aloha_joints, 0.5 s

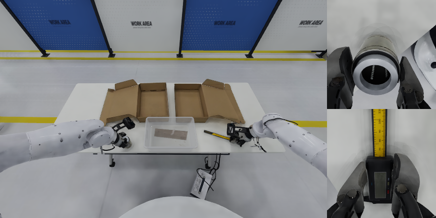R joints -18 -31 -4 -63 -47 -53 18, 452 -388 15, 11 33 -94, 95 -32 0, 33. L joints -18 -36 48 -101 1 -1 -30, 415 253 65, 24 -24 -94, -72 -70 0, 56. Camera 132 30 772, 59 1 -81, 1 -100 -1
[-0.308, -0.635, 0.835, -1.764, 0.025, -0.023, -0.527, 0.47, -0.310, -0.544, -0.069, -1.104, -0.823, -0.917, 0.314, 0.28]

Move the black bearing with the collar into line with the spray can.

[-0.284, -0.694, 0.812, -1.668, -0.009, -0.069, -0.525, 0.13, -0.283, -0.548, -0.114, -1.103, -0.802, -0.901, 0.320, 0.46]
